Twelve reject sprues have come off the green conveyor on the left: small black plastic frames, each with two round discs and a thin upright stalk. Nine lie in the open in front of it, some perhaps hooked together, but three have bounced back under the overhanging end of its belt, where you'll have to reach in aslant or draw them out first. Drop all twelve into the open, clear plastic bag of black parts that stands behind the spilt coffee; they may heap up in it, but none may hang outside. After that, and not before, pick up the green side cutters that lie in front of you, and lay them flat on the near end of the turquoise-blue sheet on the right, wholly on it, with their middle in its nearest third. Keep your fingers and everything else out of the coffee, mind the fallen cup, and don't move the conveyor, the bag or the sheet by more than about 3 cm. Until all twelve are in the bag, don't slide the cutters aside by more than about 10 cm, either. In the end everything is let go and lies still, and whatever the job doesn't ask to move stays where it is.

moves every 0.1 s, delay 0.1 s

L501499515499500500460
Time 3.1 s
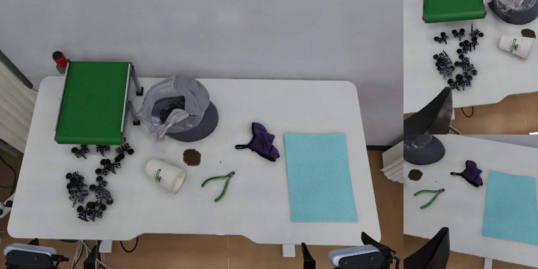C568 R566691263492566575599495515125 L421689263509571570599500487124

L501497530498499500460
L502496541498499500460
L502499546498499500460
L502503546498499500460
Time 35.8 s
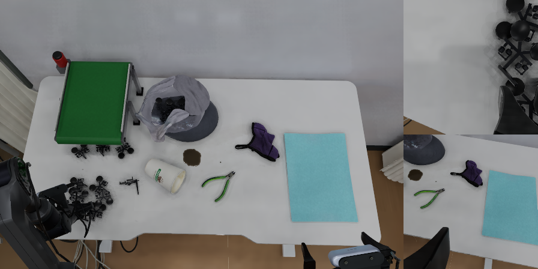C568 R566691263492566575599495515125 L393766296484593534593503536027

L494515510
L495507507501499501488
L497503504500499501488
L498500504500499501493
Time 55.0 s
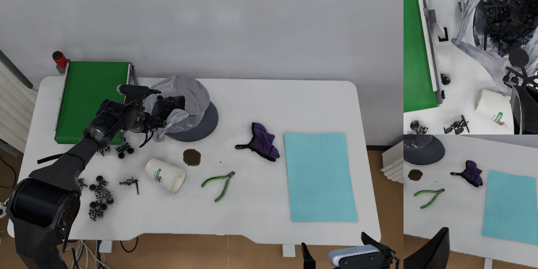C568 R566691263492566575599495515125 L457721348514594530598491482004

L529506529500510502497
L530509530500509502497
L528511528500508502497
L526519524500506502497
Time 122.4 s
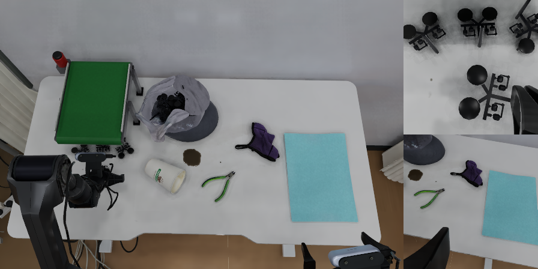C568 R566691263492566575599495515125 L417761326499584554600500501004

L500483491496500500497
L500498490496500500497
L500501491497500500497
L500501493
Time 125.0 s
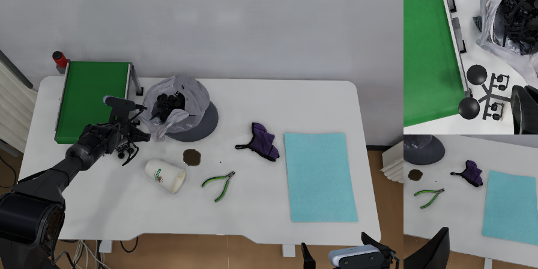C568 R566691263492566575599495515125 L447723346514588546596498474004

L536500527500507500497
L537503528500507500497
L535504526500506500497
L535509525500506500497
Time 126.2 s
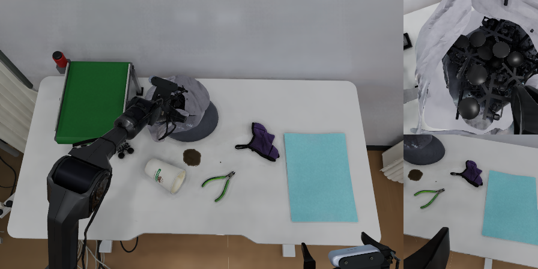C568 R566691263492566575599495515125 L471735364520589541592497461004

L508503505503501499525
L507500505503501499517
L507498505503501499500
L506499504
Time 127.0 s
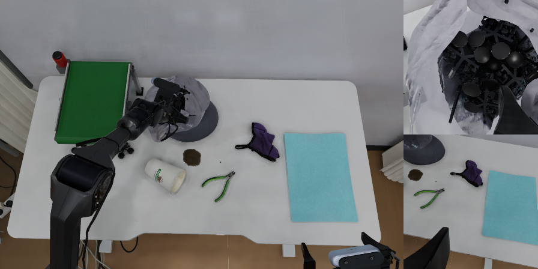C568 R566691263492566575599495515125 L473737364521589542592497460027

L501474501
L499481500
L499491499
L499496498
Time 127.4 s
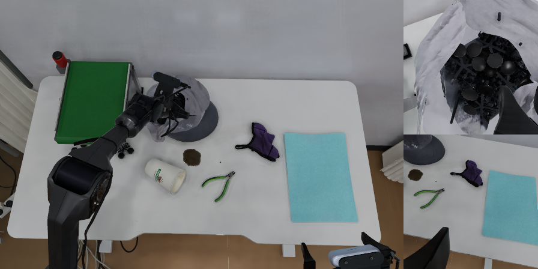C568 R566691263492566575599495515125 L474731365522588543592497460027

L499496498
L499496498
L499496499
L499496500
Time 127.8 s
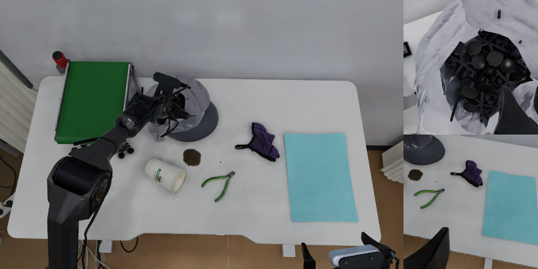C568 R566691263492566575599495515125 L474730365521588542592497460027

L500498500
hold
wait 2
L487497493502498500500
L474495486503496499500
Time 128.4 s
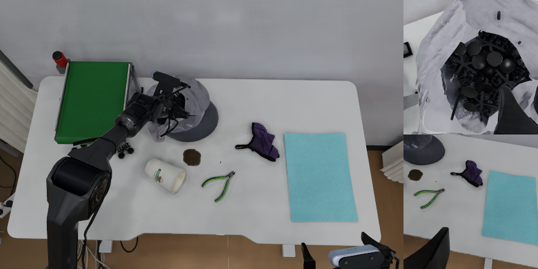C568 R566691263492566575599495515125 L473729365521588542592497460027

L465495482505495498500
L460498482506493498500
L458501481506493499500
L460502481506493498500
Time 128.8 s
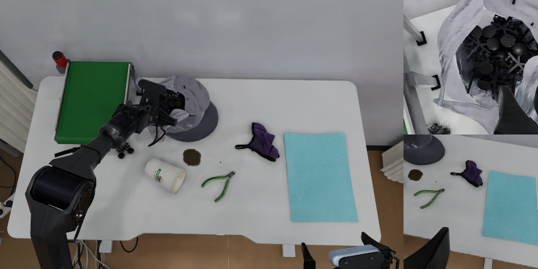C568 R566691263492566575599495515125 L463727358520586547593498465027

L460504481506493498500
L460505481507492499500
L461506480507492499500
L461507480507491499500
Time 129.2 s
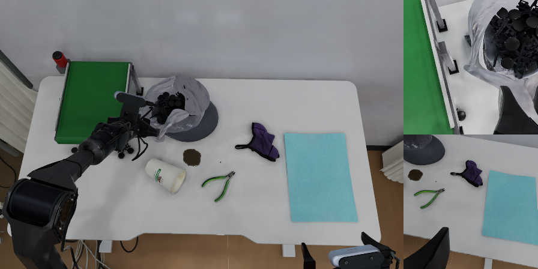C568 R566691263492566575599495515125 L451727351517583554596498472027

L460508480506491499500
L461509480506491499500
L461511480506491500500
L460512480507490500500
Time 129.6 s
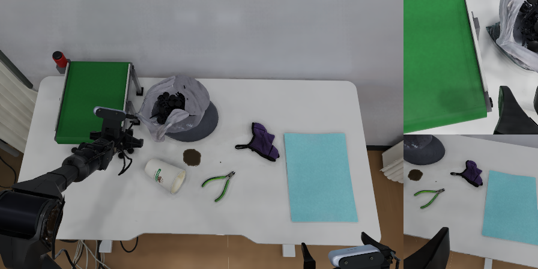C568 R566691263492566575599495515125 L438729345513579560598499481027

L461513481507490500500
L460514481507489500500
L460516482507489501500
L461517482506489501500
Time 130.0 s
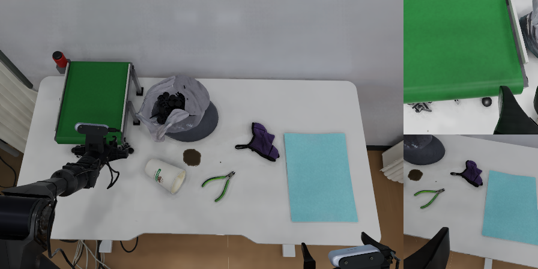C568 R566691263492566575599495515125 L426733339506574567600500491027

L461522482506489501500
L461526482505489501500
L463527482505489502500
L465529485505490502500
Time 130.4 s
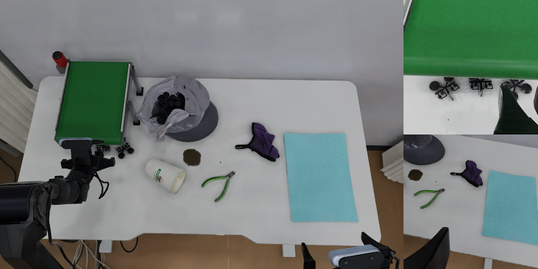C568 R566691263492566575599495515125 L414739334497569572600500503027

L467531488505490502500
L469531490505491502500
L478523491503494502500
L484520494502495502500
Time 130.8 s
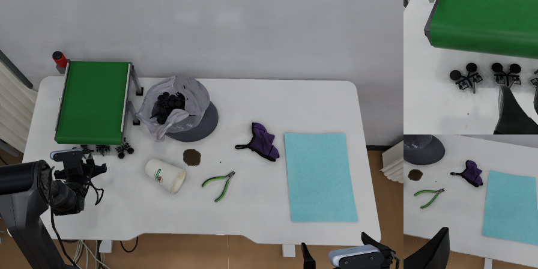C568 R566691263492566575599495515125 L404748332489565575599501513027

L489520497501497502500
L490520499501497501500
L489516501501497501500
L489513501501497501500
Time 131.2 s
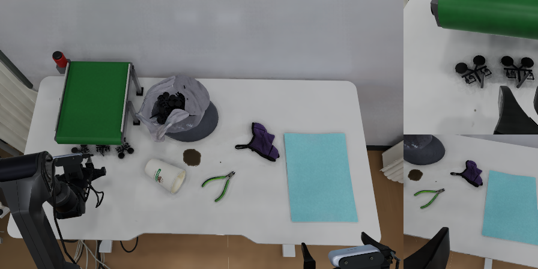C568 R566691263492566575599495515125 L402754332488565575599501516027

L490511501
L492511500
L492510499
L493511499501498502500
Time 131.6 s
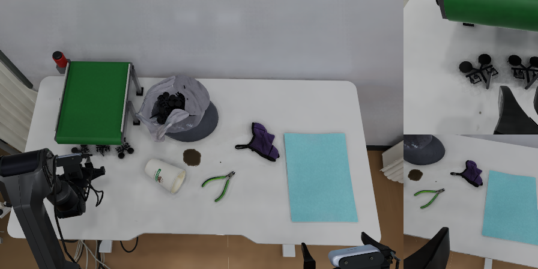C568 R566691263492566575599495515125 L400758333486564575599501517027

L493510499
L494507499
L495504498
L495502497
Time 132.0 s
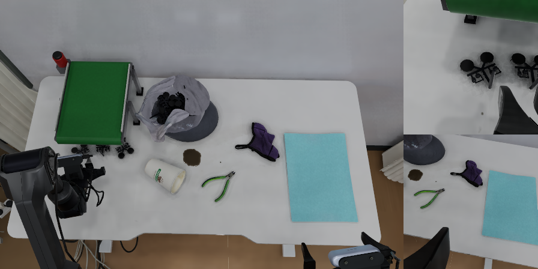C568 R566691263492566575599495515125 L400760333486564576598501518027

L495502497
L495502497
L495502497
L496502497
L497502497
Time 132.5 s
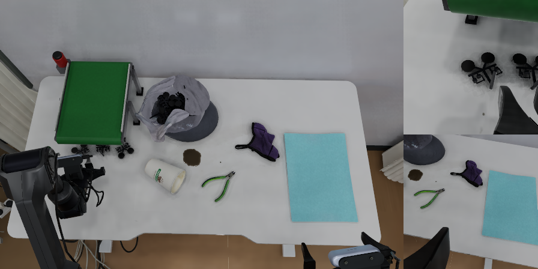C568 R566691263492566575599495515125 L399760333485563576598502518027

L498501498
hold
hold
hold
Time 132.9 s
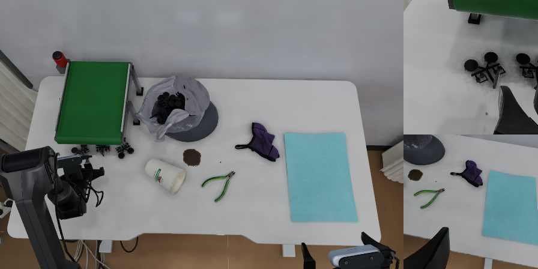C568 R566691263492566575599495515125 L398760333484563576598502519027

hold
L494509510501499500500
L487518520502498500500
L487517519
L491515518
L495516517501500499500
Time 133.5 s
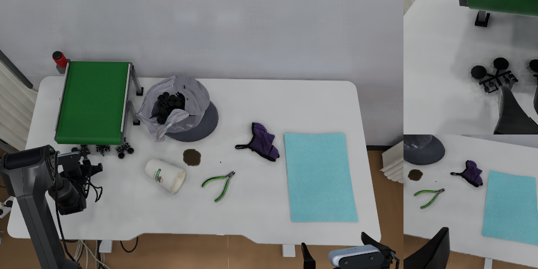C568 R566691263492566575599495515125 L395765338482561577598502521027

L497514516
L498512512
L500508507499501499488
L501505503499501499488
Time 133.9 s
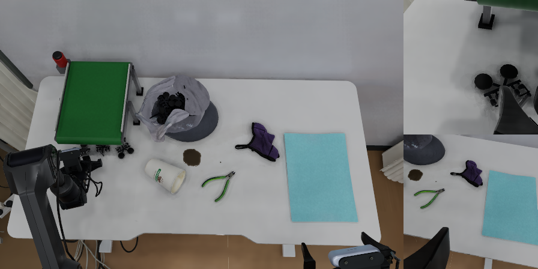C568 R566691263492566575599495515125 L393768342481560578598502522025

L502503501499501499493
L502502501
L503502501
L503502501
L502502501499501499484
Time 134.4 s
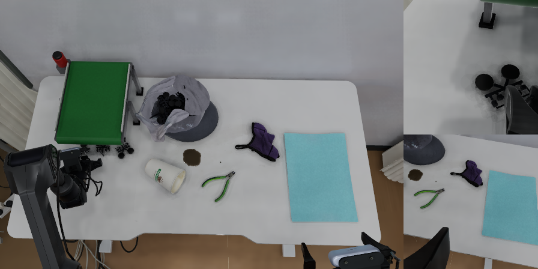C568 R566691263492566575599495515125 L393769343481560578598502522016

L502501500499501499484
hold
hold
hold
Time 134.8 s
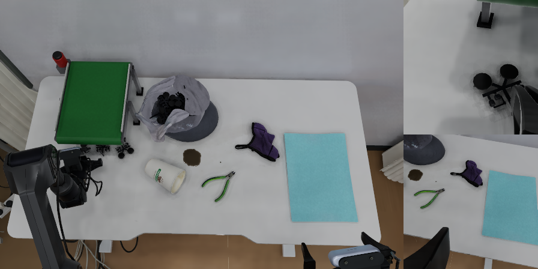C568 R566691263492566575599495515125 L393769343482560578598502521004

L500496488499499500497
L500491477498498500497
L500485468496497499497
L499481467496497499497
L497480474497497500497
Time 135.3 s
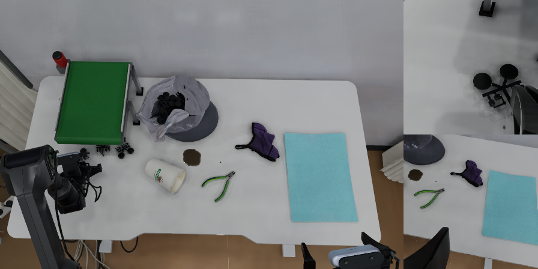C568 R566691263492566575599495515125 L394768336482564574598502522004

L497468478494497499497
L498456479490497498497
L499467485491498498497
L500485490494499499497
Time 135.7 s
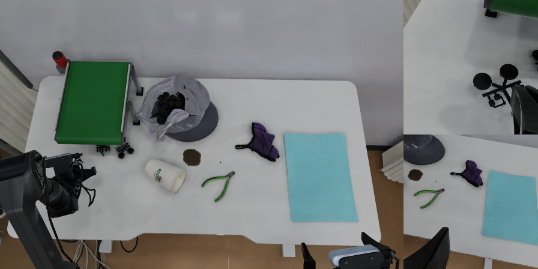C568 R566691263492566575599495515125 L393756330481570569597502525004

L500497493
L500498495
L499498497
L499497497
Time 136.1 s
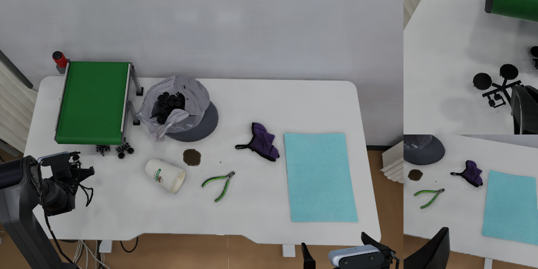C568 R566691263492566575599495515125 L393755328481573566597502525004

L499498498
L499498499
hold
hold
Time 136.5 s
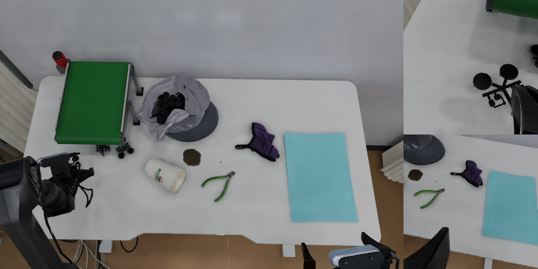C568 R566691263492566575599495515125 L393754327481573566597502525004

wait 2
L506480498502501500497
L513461495503503501497
L522451498503506500497
L529452501502508500497
L536458508501511499497
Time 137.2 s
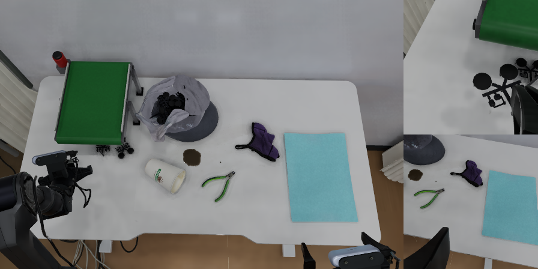C568 R566691263492566575599495515125 L396741327483569570598502522004

L541462515501512499497
L540472519500512499497
L538477524501511499497
L532481523501510499497
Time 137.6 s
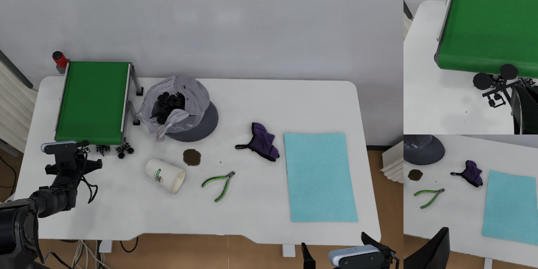C568 R566691263492566575599495515125 L409729331493568573600502508004

L532484524502509499497
L534485526502509499497
L533487526502509499497
L534489527502509499497
